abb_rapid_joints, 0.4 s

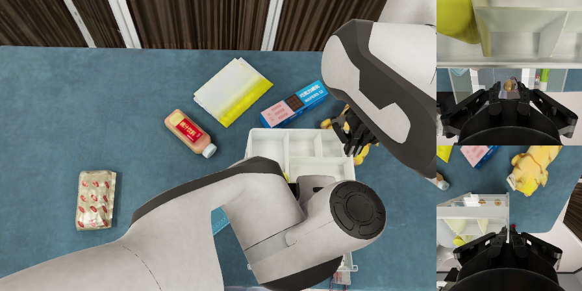R joints 13 1 -14 -123 -2 103 -50, 445 -267 241, -35 -2 -94, 7 -100 0, 5. L joints -25 5 -33 -136 3 141 -110, 266 -176 151, -1 -1 -100, 7 -100 1, 43. Camera 184 -22 852, 37 4 -93, 9 -100 -1
T_ROB_R: MoveAbsJ [12.7,0.7,-14.1,-123.1,-1.5,103.4,-49.8], vmax, fine, tool0;
T_ROB_R: g_MoveTo 4.9;
T_ROB_L: MoveAbsJ [-24.9,5.0,-32.8,-136.3,3.5,140.8,-109.6], vmax, fine, tool0;
T_ROB_L: g_MoveTo 42.8;

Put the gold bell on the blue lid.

T_ROB_R: MoveAbsJ [12.7,0.7,-14.2,-123.1,-1.6,103.4,-49.9], vmax, fine, tool0;
T_ROB_R: g_MoveTo 0.0;
T_ROB_L: MoveAbsJ [-24.9,5.4,-32.8,-135.6,4.1,140.0,-110.0], vmax, fine, tool0;
T_ROB_L: g_MoveTo 0.4;
